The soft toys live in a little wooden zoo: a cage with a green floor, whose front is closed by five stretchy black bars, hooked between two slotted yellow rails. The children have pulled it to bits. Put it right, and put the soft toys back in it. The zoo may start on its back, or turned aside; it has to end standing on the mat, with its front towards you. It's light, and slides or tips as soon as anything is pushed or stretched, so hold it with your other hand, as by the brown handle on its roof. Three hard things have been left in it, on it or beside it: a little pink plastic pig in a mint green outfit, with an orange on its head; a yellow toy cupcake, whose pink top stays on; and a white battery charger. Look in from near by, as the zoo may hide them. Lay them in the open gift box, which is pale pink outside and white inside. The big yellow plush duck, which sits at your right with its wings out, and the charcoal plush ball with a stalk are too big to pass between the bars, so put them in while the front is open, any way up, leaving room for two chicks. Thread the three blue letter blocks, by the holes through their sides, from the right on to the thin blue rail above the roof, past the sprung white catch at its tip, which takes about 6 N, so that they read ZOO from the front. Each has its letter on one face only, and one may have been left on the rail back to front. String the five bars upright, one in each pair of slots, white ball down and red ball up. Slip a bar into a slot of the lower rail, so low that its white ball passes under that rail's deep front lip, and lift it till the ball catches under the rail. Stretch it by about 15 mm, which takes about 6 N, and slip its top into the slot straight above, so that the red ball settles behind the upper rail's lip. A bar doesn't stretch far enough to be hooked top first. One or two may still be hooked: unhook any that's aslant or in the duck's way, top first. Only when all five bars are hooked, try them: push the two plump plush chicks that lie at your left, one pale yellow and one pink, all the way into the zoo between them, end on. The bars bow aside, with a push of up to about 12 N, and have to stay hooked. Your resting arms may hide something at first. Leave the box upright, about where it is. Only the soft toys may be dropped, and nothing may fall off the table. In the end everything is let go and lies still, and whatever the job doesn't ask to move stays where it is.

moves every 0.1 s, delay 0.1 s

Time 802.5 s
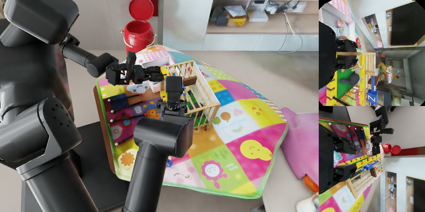C556 R509662365504564577600499495037e472631246 L507681426592525530531500405012e372647444

R483526489500512501500
R482525489501512500500
R476536484500518501500
R469547481500523501500
R462553479501524502500
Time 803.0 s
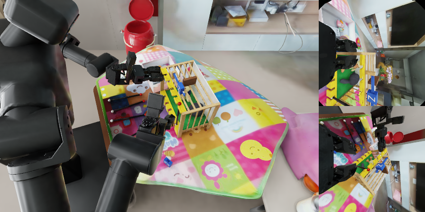C556 R501679357530564571593497464037e448638241 L507681426592525530531500405012e372647444

R460554478501524504500
R458556479500524504500
R460556479500524504500
R461552482501521504500
R467547482500519503500
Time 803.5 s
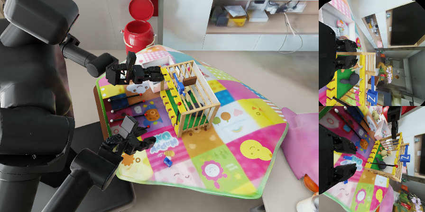C556 R486704346558563553568499427037e415638240 L507681426592525530531500405012e372647444

R476533488500513503500
R484521493500508502500
R495509497500504500500
R496504499
hold
